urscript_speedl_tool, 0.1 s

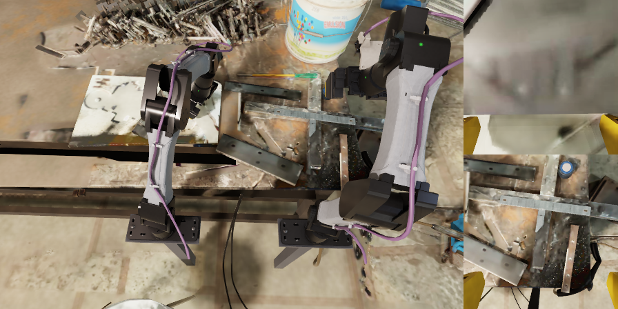R 300 519 461, -1 88 47, 100 1 -1, 93. L -114 795 640, -23 97 12, 44 0 90, 93. Camera 803, 1 88 48, 100 -1 0

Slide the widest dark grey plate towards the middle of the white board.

speedl(in_tool([0.000, 0.000, 0.000, 0.00, 0.00, 0.00]), a=5) # right
rq_move(0) # right
speedl(in_tool([0.050, 0.011, 0.020, 0.11, 0.01, -0.30]), a=5) # left
rq_move(0) # left
